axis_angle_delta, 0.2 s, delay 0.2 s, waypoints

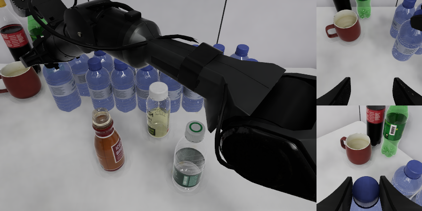R 438 217 201, 54 67 -51, 78 -63 0, 29. L 315 307 211, 69 0 -73, 1 -100 0, 52. Camera 34 -16 440, 72 0 -70, 1 -100 1

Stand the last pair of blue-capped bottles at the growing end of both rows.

right position: 3.4 -0.9 -0.5; rotation: 0.55 -0.51 -0.66 5.1; gripper: 1.0
left position: -0.6 0.4 0.0; rotation: 0.75 0.66 -0.06 0.9; gripper: 5.3
